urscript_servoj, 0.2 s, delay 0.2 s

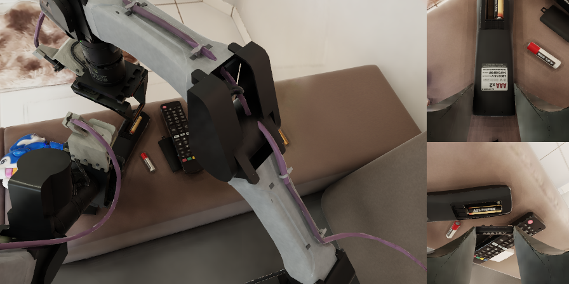R joints 30 144 137 -81 2 -21, 407 -14 62, 4 -1 -100, 77 -63 4, 43. L joints -26 93 20 42 8 5, 309 54 19, 70 -50 -51, -58 -81 0, 46. Camera 68 5 578, 39 -26 -88, -30 -94 15
servoj([0.5265, 2.5217, 2.3915, -1.4057, 0.0320, -0.3600]) # right
rq_move(128) # right
servoj([-0.4597, 1.6258, 0.3557, 0.7337, 0.1406, 0.0830]) # left
rq_move(121) # left

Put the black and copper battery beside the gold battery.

servoj([0.5510, 2.5541, 2.4205, -1.4045, 0.0132, -0.3942]) # right
rq_move(166) # right
servoj([-0.4568, 1.6217, 0.3620, 0.7015, 0.1357, 0.0752]) # left
rq_move(168) # left
